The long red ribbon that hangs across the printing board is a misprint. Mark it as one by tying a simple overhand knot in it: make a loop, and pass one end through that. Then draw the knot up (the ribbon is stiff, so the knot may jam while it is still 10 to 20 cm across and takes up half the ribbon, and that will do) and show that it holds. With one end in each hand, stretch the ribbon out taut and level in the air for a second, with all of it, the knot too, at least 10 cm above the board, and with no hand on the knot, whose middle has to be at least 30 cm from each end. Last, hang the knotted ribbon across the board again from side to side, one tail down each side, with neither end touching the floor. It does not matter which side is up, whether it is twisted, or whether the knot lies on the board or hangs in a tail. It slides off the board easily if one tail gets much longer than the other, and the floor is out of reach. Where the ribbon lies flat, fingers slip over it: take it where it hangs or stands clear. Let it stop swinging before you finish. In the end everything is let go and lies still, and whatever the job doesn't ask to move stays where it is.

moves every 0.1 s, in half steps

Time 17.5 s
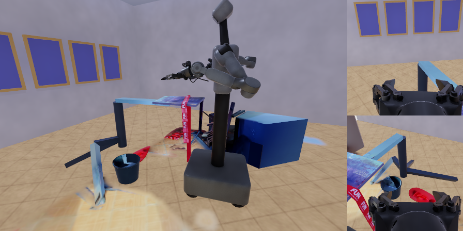C517 R564530750419558489486499599090e701497708 L480526581418523552554501584090e622537516

R482488501499494504488 L517544477471508516500
R463476501499488511488 L536590454440516534500
R453472502499484513481e481474554 L548626445432518532500
R453472502497484511487e479466555 L549626450433520529500
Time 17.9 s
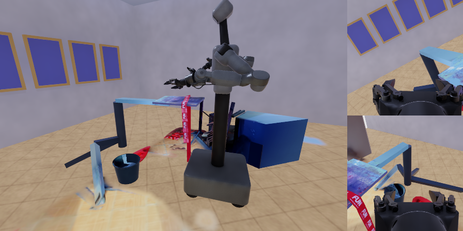C517 R557525750416552482478499598072e698496715 L486542573418524552557547567090e634526514

R459480502498486507482 L551626458436520531494
R459476500498486509488 L554626460438518530494
R459476500497486511484 L556628467439520528493
R459476502497488511489e472488544 L555624472441520529500
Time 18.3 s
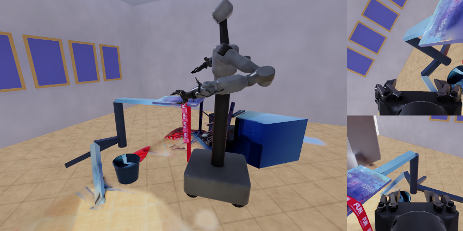C517 R549520750415545473469499595053e693494725 L497566566419528552546585526083e643520516

R463478501498490509486e473486542 L558624475445520528495
R467484500498490507490 L561626478447520526500
R469484500498490507488 L564622484450518523500
R471486501497490505492 L568618491453516520500e511498510
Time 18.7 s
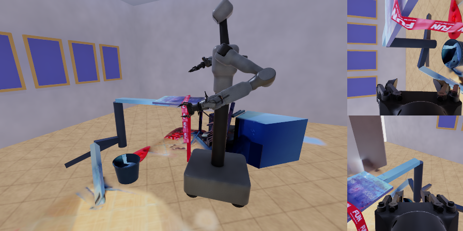C517 R543517750415541467463499593038e688493731 L509590562420532551527595483079e648522522

R475484500497492505491 L570616499457516517500e505496503
R477484500498492507494 L575618504459518517500
R477486500498492507491 L574618508459518519495
R478488502497494505493 L572618515459518519495
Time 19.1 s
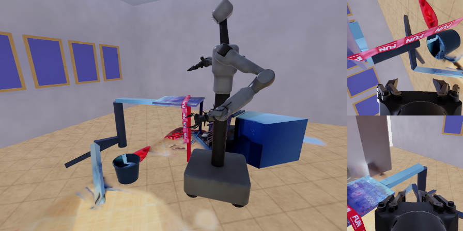C517 R539514751415536462458499591028e684493736 L523613563422536551508587451077e648523524

R475486500497492505490 L566618523455520520494
R473484499498490507493 L559620528452522522500e474540511
R469480500498490507487 L545620538448526530494e462556514
R465478499496490507490 L537624548442532533495
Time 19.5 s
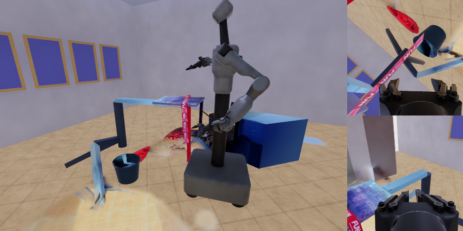C517 R534511751416532456453499588015e678492742 L533636570423539551479560423071e643532528

R459476500496488509483 L523616560439532536488
R457476501496486509488 L518606570436532539490
R473484501497490505495 L509562545464518521494
R489496499 L505522513495504503500
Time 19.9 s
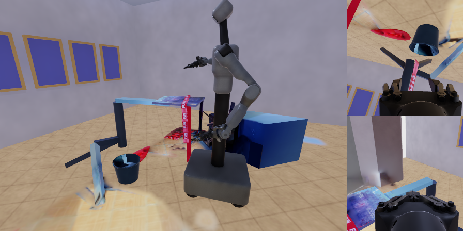C517 R528507751418527449447498585000e671491747 L536652580424540551456525414061e637544536

L500504494
hold
hold
hold
L478512512
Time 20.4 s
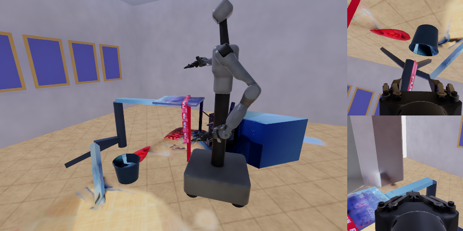C517 R528507751418527449446499584000e671491748 L535653580424540551456525414061e635545536

L456524523
L450526531
L461526526e456524499
L474524519e461516491
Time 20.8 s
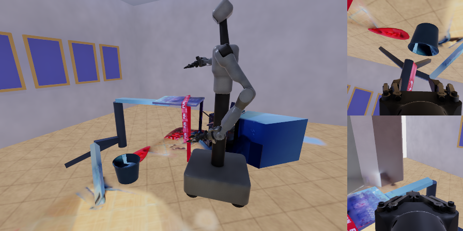C517 R528507751418527449446498584000e671491748 L526658585423540550456525414061e629550538

L487514514
L490510511500500498494
L488512509500500498494
L485510512
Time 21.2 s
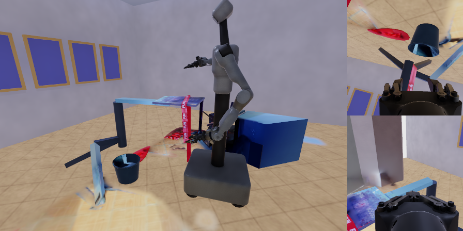C517 R528507751418527449446499584000e671491748 L523660586424540550456525414056e625552538

L488510511e478508495
L492510510e480506493
L492508510
L490508509
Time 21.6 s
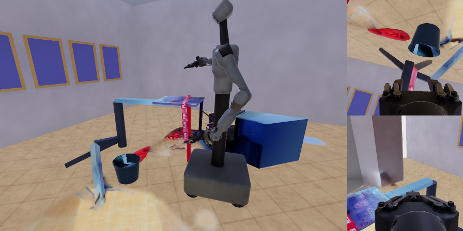C517 R528507751418527449446499584000e671491748 L521661588424541551456525414056e622553538

L491506506
L497504505500500500460
L501504504500500500460
L503502503500500500460
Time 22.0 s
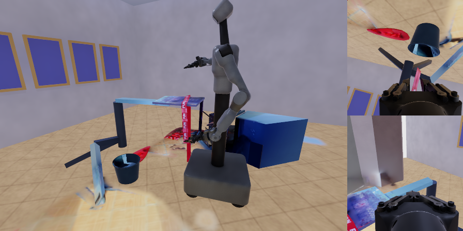C517 R528507751418527449446499584000e671491748 L520662588424540550456525414018e621554538

L503502503500500500475
L503500503500500500488
hold
hold
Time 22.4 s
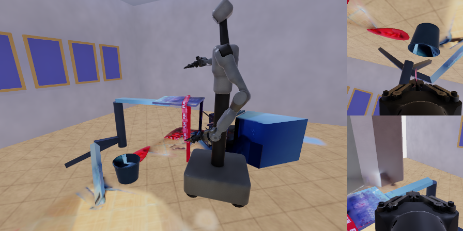C517 R528507751418527449446499584000e671491748 L520662589424540550456525414002e621554538

hold
hold
hold
hold
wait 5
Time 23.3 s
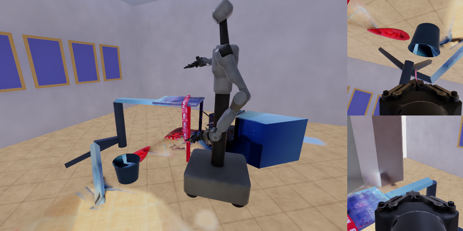C517 R528507751418527449446499584000e671491748 L520662589424540550456525414002e620553537

R498498500 L483482451497504503499
R497498503499500502500 L466464399495506503499
R495496503 L454448365491504506499
R495500503 L457440379492506508499
